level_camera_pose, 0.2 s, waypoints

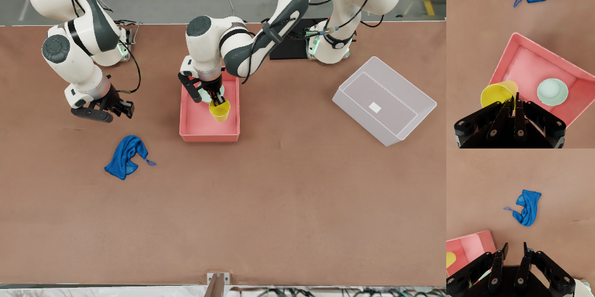R -374 868 423, 8 100 -2, -97 8 24, 42. L -44 906 487, 8 99 -11, -49 13 86, 6. Camera 1081, -2 95 32, 100 2 0
R407717356508600498403508524042 L489726372508599489451513586006

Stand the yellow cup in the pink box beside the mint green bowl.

L488740371506599489450512585000
